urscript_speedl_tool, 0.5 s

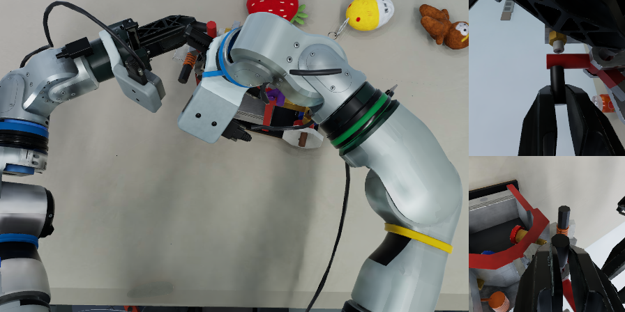R -37 443 292, -38 83 41, -84 -50 23, 13. L -60 413 338, 89 0 45, 0 100 0, 11. Camera 663, 0 93 36, 100 0 0

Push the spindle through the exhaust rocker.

speedl(in_tool([-0.002, 0.002, 0.001, 0.00, 0.01, 0.00]), a=5) # right
rq_move(227) # right
speedl(in_tool([0.000, 0.000, 0.000, 0.00, 0.00, 0.00]), a=5) # left
rq_move(255) # left
